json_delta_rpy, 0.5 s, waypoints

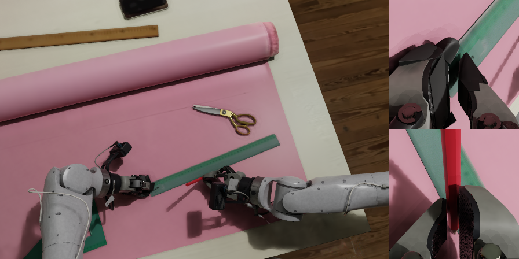R 432 62 38, 52 74 -43, 85 -39 36, 7. L 461 222 13, -18 -72 -67, -19 -65 74, 0. Camera 284 147 1100, 27 -9 -96, -30 -95 0

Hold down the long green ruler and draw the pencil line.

{"right": {"position": {"x": 0.9, "y": -17.9, "z": -1.9}, "rotation": {"roll": -0.2, "pitch": 0.0, "yaw": 0.1}, "grip": 0.00}, "left": {"position": {"x": -4.3, "y": 2.5, "z": -6.5}, "rotation": {"roll": 0.6, "pitch": 1.1, "yaw": -0.4}}}
